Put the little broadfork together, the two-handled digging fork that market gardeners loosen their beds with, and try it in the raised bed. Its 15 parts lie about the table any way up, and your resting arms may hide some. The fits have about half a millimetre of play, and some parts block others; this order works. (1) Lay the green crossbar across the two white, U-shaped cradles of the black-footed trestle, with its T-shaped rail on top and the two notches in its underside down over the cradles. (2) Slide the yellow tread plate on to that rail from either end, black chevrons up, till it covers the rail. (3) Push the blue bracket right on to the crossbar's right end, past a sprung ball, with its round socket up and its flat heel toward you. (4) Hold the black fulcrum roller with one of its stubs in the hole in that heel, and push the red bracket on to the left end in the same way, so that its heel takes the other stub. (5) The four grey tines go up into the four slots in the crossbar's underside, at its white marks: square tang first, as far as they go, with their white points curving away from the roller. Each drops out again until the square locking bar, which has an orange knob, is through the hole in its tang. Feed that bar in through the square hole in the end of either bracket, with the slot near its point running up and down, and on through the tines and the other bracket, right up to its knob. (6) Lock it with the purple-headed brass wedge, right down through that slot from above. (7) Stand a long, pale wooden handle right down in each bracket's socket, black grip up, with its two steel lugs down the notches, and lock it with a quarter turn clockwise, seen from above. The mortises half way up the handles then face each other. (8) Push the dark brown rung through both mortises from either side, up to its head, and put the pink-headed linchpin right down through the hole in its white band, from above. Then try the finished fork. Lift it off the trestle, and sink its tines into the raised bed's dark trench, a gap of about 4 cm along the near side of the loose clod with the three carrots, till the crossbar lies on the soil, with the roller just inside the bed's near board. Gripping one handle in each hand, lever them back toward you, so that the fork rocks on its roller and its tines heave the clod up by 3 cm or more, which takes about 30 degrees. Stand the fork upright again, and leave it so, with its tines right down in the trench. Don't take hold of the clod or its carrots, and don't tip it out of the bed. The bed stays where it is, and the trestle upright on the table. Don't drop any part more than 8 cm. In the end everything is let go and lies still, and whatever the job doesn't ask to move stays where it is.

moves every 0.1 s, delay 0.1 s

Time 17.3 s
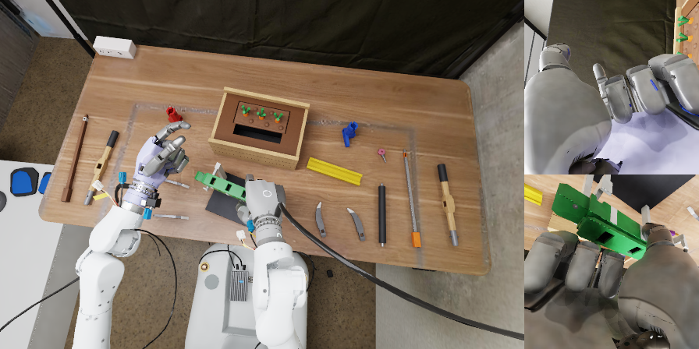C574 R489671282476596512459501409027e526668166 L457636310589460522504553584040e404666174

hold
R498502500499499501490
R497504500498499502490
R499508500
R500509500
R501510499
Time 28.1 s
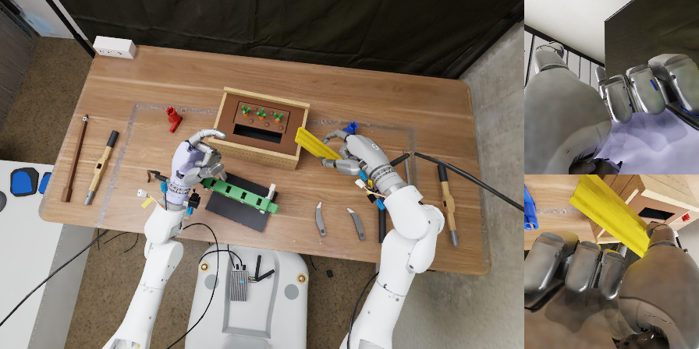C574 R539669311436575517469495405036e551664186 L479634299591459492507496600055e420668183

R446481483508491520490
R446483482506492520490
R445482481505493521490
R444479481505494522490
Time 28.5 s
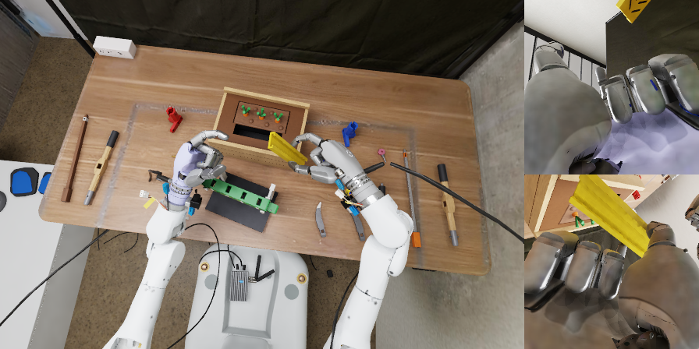C574 R517659305416551515482500402036e541666182 L480634298591460492507496600055e421668184

R449475483505495521490
R453472486504497521490e478502484
R464472491504499517490e488502485
R471477492503499512490
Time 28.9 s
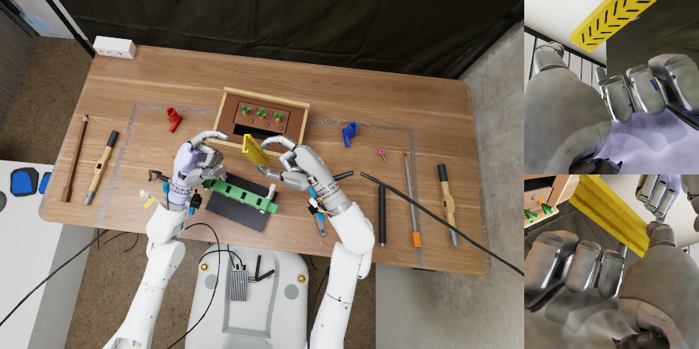C574 R499647300404523513487503401036e531667177 L480634298591460492507495600055e421668184

R484487496501499506490
R494495498e501501497
hold
hold
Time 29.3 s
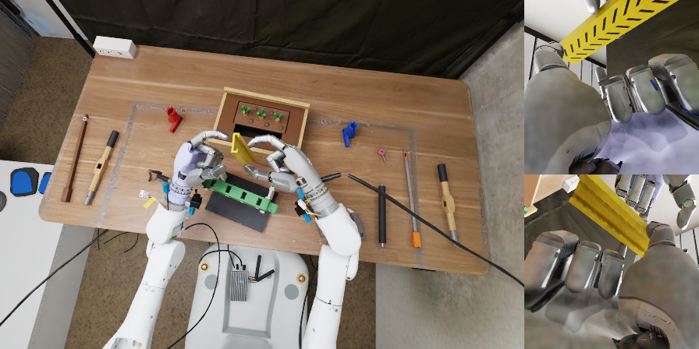C574 R493643299402515513488504401036e528667175 L480634298591460492507495600055e421668184

hold
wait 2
L507497500
L513494501
L513493500
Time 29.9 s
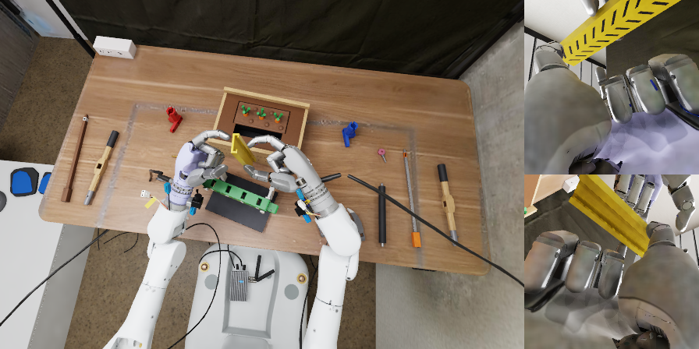C574 R493643298402515513488504401036e529667174 L482634299591460492507496600055e421668184

L510493500
L508495500
L507495500
L507495501
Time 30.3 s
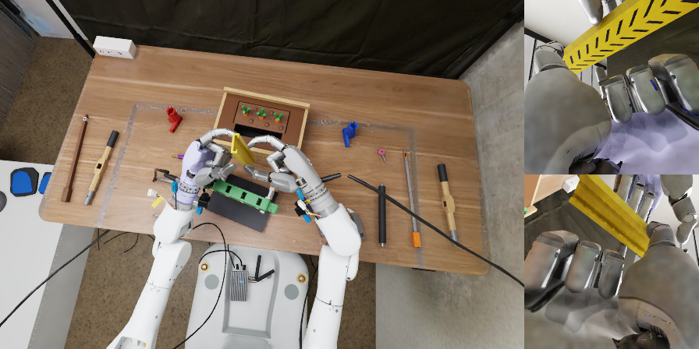C574 R493643298402515513488504401036e529667174 L486632298591460491507495600055e423668184

L507495501
L505496500
L503497500500500500492
L503497500500500500492
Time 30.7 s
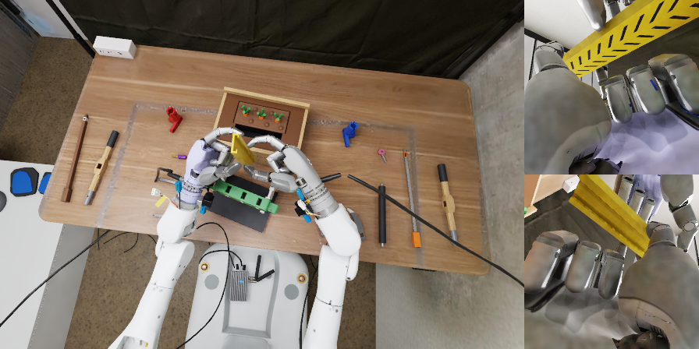C574 R493643298402515513488504401036e529667174 L488631299591460491507495600054e424668185

L502498500500500499460
L501498500500500499460
L500499501500500500466
L500499501500500500466
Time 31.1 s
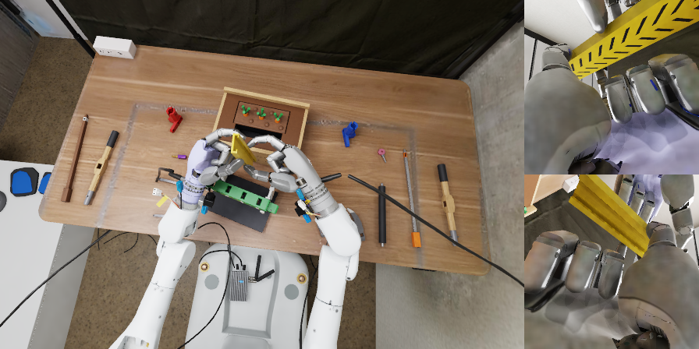C574 R493643298402515513488504401036e529667174 L489630298591460491507495600037e425668185

L500499500500500500466
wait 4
R500501500500500500517
R500501500500500500517
R500500500500500500515
